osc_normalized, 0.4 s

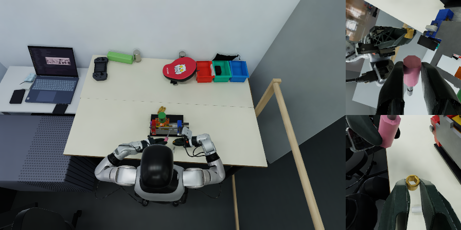R 223 -62 111, 4 91 -41, 92 -19 -34, 13. L 213 -6 144, 35 -88 -31, 79 46 -40, 17. Camera -155 -40 1126, 48 0 -88, 3 -100 2

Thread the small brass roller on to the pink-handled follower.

[0.211, 0.068, 0.440, 0.242, 0.319, 0.084, 1.00, 0.000, 0.000, 0.000, 0.000, 0.000, 0.000, 1.00]
